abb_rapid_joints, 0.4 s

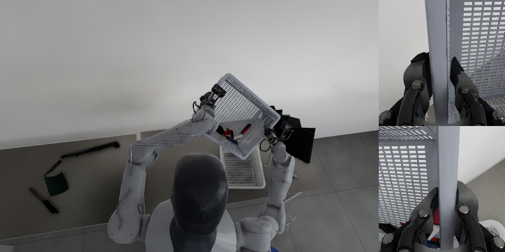R joints -57 -56 96 -75 -17 -1 36, 643 -426 288, 96 20 -20, 1 -73 -68, 12. L joints -13 -88 -13 -65 47 29 -63, 665 -53 500, 92 -7 -38, -28 -82 -50, 15. Camera -101 22 1428, 53 2 -85, 7 -100 2
T_ROB_R: MoveAbsJ [-57.2,-56.5,96.0,-75.2,-17.2,-0.6,36.0], vmax, fine, tool0;
T_ROB_R: g_MoveTo 12.5;
T_ROB_L: MoveAbsJ [-12.6,-88.4,-12.6,-65.0,46.8,29.3,-63.1], vmax, fine, tool0;
T_ROB_L: g_MoveTo 14.8;

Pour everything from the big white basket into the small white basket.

T_ROB_R: MoveAbsJ [-60.6,-61.3,102.2,-71.3,-18.7,-8.9,22.3], vmax, fine, tool0;
T_ROB_R: g_MoveTo 0.0;
T_ROB_L: MoveAbsJ [-12.7,-94.8,-10.4,-59.1,51.1,25.8,-50.8], vmax, fine, tool0;
T_ROB_L: g_MoveTo 0.0;
